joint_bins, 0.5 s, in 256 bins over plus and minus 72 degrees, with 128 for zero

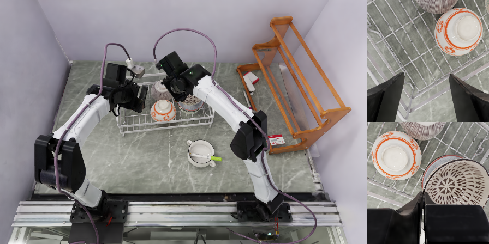R joints 42 128 130 -59 12 -1, 411 23 188, 53 20 -83, 59 -79 19, 3. L joints -13 90 72 -32 9 8, 384 190 175, 59 -31 -74, -42 -91 4, 69. Camera -181 36 967, 52 -4 -85, -1 -100 4

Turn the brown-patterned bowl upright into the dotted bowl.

128 126 117 137 128 128 0 128 128 128 128 128 128 191
